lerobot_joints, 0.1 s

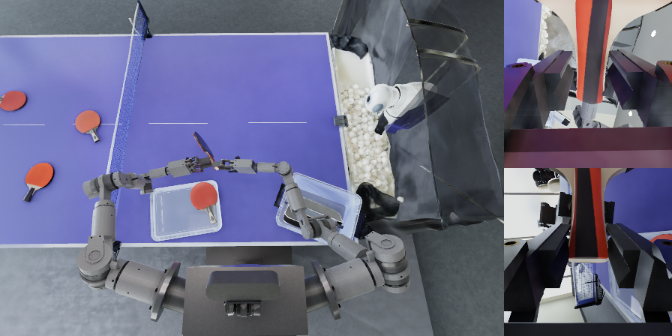R joints 132 -109 -69 -50 53 65 3, 493 153 237, 16 94 -32, -5 -31 -95, 30. L joints 25 59 67 -57 -83 -96 -116, 517 198 225, 18 -98 9, 19 12 97, 31. Camera 43 -22 1448, 34 0 -94, -1 -100 0
{"right_j1.pos": 131.5, "right_j2.pos": -108.9, "right_j3.pos": -69.4, "right_j4.pos": -50.0, "right_j5.pos": 52.9, "right_j6.pos": 65.4, "right_j7.pos": 3.0, "right_grip.pos": 40, "left_j1.pos": 24.6, "left_j2.pos": 58.6, "left_j3.pos": 67.2, "left_j4.pos": -57.4, "left_j5.pos": -82.7, "left_j6.pos": -96.3, "left_j7.pos": -116.5, "left_grip.pos": 41}

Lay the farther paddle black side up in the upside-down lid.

{"right_j1.pos": 131.6, "right_j2.pos": -108.9, "right_j3.pos": -69.5, "right_j4.pos": -50.0, "right_j5.pos": 52.9, "right_j6.pos": 65.4, "right_j7.pos": 3.0, "right_grip.pos": 25, "left_j1.pos": 24.6, "left_j2.pos": 58.5, "left_j3.pos": 67.2, "left_j4.pos": -57.4, "left_j5.pos": -82.7, "left_j6.pos": -96.3, "left_j7.pos": -116.5, "left_grip.pos": 73}
